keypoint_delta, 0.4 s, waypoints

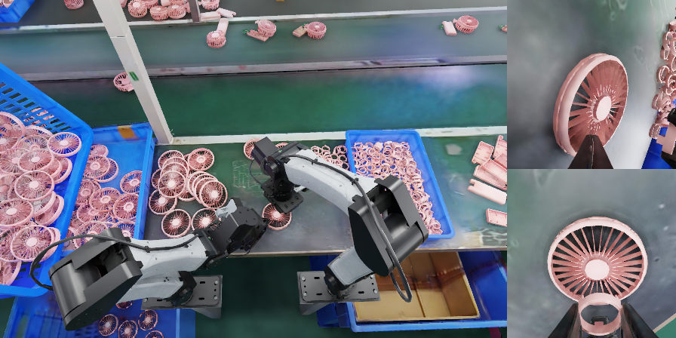R 58 750 330, -2 100 0, 62 1 -79, 26. L 15 787 297, 56 63 54, 48 -77 41, 0. Camera 825, -2 86 52, 100 2 0

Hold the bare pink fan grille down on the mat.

R495520503507500495499499504 L502502501507490504508491505
